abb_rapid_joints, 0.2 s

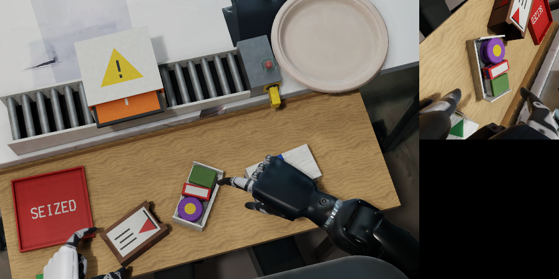R joints -17 -25 32 -8 -50 -9 3, 373 -12 31, 21 66 -72, 49 56 66, 65, tips -18 70 179, -18 151 187, -23 86 125, -40 84 125, -57 84 117. L joints 6 0 21 -26 45 6 -47, 324 215 0, 40 -78 -48, 89 45 1, 76, tips 21 78 170, 21 171 173, 26 105 118, 46 107 114, 62 108 107. Camera 123 74 1121, 31 -5 -95, -17 -99 0
T_ROB_R: MoveAbsJ [-17.0,-25.3,32.0,-7.7,-50.3,-8.5,3.3], vmax, fine, tool0;
T_ROB_R: g_MoveTo 64.9;
T_ROB_R: Set_thumb [-18.4,70.2,178.8];
T_ROB_R: Set_index [-18.0,151.2,187.3];
T_ROB_R: Set_middle [-22.5,86.5,124.8];
T_ROB_R: Set_ring [-39.6,83.6,124.8];
T_ROB_R: Set_little [-57.4,84.0,116.7];
T_ROB_L: MoveAbsJ [5.8,-0.3,21.4,-25.5,44.9,6.4,-46.8], vmax, fine, tool0;
T_ROB_L: g_MoveTo 76.2;
T_ROB_L: Set_thumb [20.8,77.8,170.1];
T_ROB_L: Set_index [20.5,170.6,173.4];
T_ROB_L: Set_middle [25.9,104.8,118.4];
T_ROB_L: Set_ring [46.4,106.9,113.9];
T_ROB_L: Set_little [61.7,108.2,107.4];

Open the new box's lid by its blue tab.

T_ROB_R: MoveAbsJ [-7.9,-27.6,31.1,-4.5,-54.2,-12.9,-13.7], vmax, fine, tool0;
T_ROB_R: g_MoveTo 55.9;
T_ROB_R: Set_thumb [-17.4,72.8,178.9];
T_ROB_R: Set_index [-17.7,147.8,188.0];
T_ROB_L: MoveAbsJ [5.5,-0.4,21.3,-25.5,45.1,6.3,-46.7], vmax, fine, tool0;
T_ROB_L: g_MoveTo 81.7;
T_ROB_L: Set_thumb [20.8,77.9,170.2];
T_ROB_L: Set_index [20.6,170.4,173.5];
